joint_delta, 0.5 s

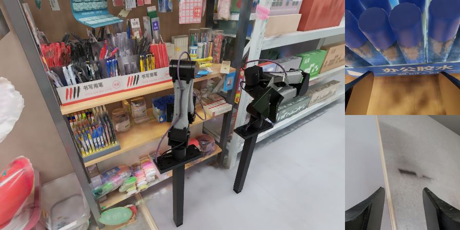R joints 87 16 20 -25 -77 -56, -153 -92 216, -96 25 -8, 16 80 58, 47. L joints -44 100 11 64 -42 -7, 292 106 30, 95 2 -32, -4 -98 -18, 80. Camera -519 521 604, 76 -39 -53, -46 -89 -1

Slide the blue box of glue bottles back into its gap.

R499496501488499502501 L569663626675502550499
